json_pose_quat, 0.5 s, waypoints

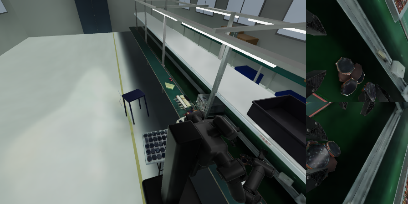R 536 -35 97, 42 57 -70, 68 -71 -17, 56. L 518 138 88, 50 -50 -71, -71 -70 0, 71. Camera -527 -484 1350, 20 75 -63, 97 -25 0
{"right": {"position": [0.536, -0.035, 0.097], "rotation": [0.215, -0.869, -0.312, -0.318], "gripper": 0.056}, "left": {"position": [0.518, 0.138, 0.088], "rotation": [0.146, 0.853, -0.356, 0.353], "gripper": 0.071}}

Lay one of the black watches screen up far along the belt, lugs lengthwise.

{"right": {"position": [0.522, -0.057, 0.103], "rotation": [0.195, -0.871, -0.316, -0.322], "gripper": 0.015}, "left": {"rotation": [0.146, 0.853, -0.356, 0.352], "gripper": 0.070}}
